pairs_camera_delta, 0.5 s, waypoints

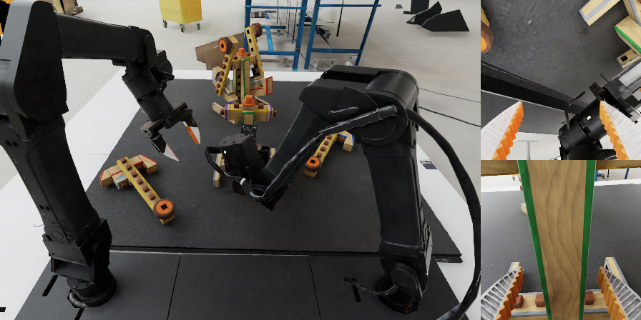R 18 -35 719, 4 -45 89, 100 7 -1, 64. L -134 -32 615, 45 77 45, 66 -63 42, 63. Camera 557, 1 -77 -64

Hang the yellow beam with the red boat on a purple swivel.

R: position x=-9 y=-12 z=-83 rotation rx=-4.3 ry=-13.4 rz=-0.3 grip=+1 | L: position x=-41 y=+43 z=+22 rotation rx=+11.2 ry=-12.8 rz=+17.8 grip=+1
